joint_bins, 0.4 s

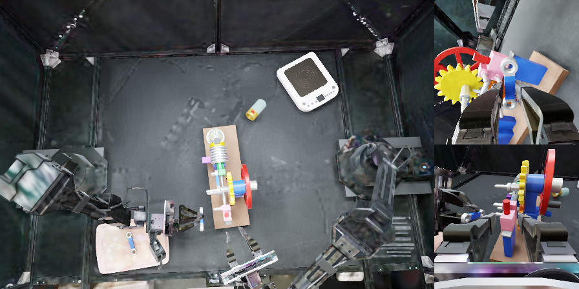R joints 46 47 -23 -68 107 -56, -188 -22 153, 91 35 -22, 35 -93 -5, 29. L joints -37 15 56 -37 -67 76, -147 76 111, -4 -99 -15, -44 15 -89, 11. Camera -158 24 1053, 23 -1 -97, -4 -100 0

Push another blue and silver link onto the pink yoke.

128 128 128 128 128 128 137 132 144 129 124 98 130 0
